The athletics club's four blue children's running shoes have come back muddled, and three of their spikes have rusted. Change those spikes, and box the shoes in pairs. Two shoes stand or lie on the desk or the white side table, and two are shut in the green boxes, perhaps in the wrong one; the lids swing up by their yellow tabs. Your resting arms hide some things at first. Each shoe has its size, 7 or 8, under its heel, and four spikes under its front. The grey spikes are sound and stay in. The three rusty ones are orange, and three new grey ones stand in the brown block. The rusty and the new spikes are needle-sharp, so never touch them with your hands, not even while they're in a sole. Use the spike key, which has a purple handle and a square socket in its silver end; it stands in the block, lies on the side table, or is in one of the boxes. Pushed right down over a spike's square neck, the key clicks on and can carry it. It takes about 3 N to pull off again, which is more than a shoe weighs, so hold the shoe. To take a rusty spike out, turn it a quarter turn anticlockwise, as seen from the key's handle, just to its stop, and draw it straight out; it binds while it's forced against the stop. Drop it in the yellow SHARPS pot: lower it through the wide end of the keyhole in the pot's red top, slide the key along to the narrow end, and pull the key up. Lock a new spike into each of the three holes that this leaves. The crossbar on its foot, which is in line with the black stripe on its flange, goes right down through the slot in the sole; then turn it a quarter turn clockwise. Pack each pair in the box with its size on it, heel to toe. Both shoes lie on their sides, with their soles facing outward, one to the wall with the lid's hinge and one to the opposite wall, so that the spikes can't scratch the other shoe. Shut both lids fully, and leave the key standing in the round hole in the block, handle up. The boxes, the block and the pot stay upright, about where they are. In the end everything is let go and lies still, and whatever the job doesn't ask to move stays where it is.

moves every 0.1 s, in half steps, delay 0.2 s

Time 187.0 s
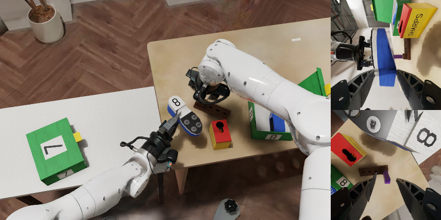C561 R533729389488597520415480548049e587645315 L514729371560501580501600498050e423689270

R492464442499488538500e591514454 L500478468488508472490
R492464440497488538500e583520451 L500476468488508470490
R492468440497488538500 L500476468488510470490
R492468440497488538500 L500476468488510470490
R494468441497488538500 L500476468490508470490e493508475
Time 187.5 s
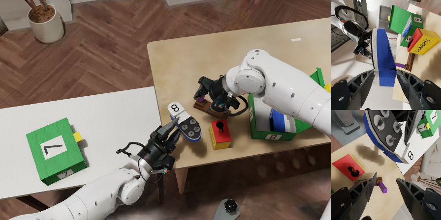C561 R530720374454588514421452539049e609646305 L514724362567494574526595485050e419689265

R495468443497488536500 L502478468490508470490e495510475
R499482466497494522500 L501488480492506481490
R498486471498496518500 L500488484494504485490
R493480465497492522500 L498484482494506483490
R498484467497494520500 L501484480494506483490
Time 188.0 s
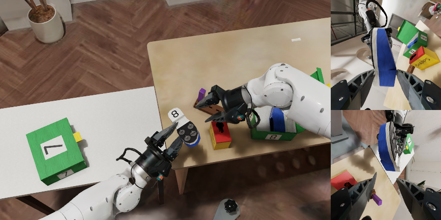C561 R528714362431572508433433533049e620648295 L514720356569486571544586475050e418690261

R497488477498496514500 L500488488496504487490
R499490480498496512500 L501490490497502490490
R498490484500496512500 L501492494497502492490
R498492486501498510500 L501492492497502494490
R498492486499498508500 L501492494499502496490
